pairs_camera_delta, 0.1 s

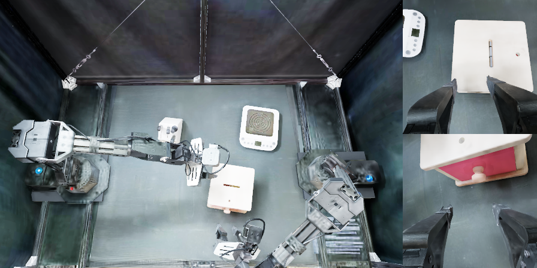R 85 320 911, -21 -42 88, 89 29 35, 50. L 45 118 907, 69 31 65, -8 93 -35, 40. Camera 1057, 1 -35 -94

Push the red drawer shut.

done
